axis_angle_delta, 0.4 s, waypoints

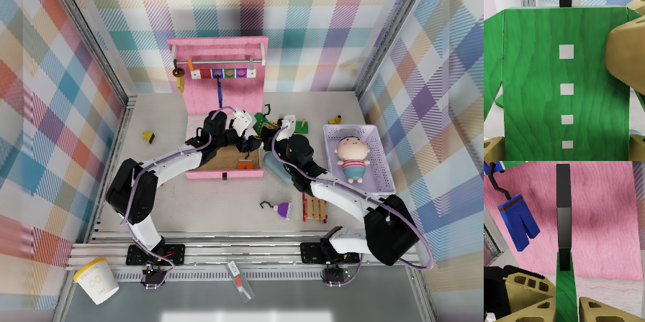R 365 -84 273, 90 44 -7, 40 -87 -28, 10. L 375 -55 223, 41 -86 -30, -90 -44 5, 63. Camera -161 1 954, 50 0 -87, -1 -100 -1

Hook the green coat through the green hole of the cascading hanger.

right position: 0.0 0.0 0.0; rotation: 0.72 -0.13 0.68 0.4; gripper: 0.0
left position: 0.2 0.2 -0.1; rotation: -0.55 -0.43 0.72 0.4; gripper: 8.0
